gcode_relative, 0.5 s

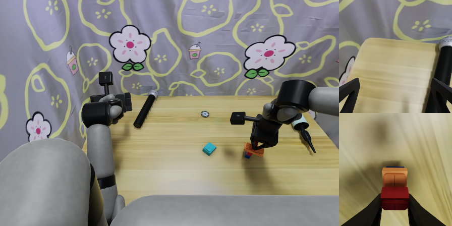R 391 -240 76, 0 0 -100, 90 -44 0, 31. L 554 274 127, 83 11 -55, 14 -99 0, 89. Base. Camera 64 60 569, 69 0 -72, 0 -100 0

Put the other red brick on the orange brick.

T1 G91 G1 X0.1 Y1.5 Z-4.3 A0.0 B0.0 C0.0 S0.0
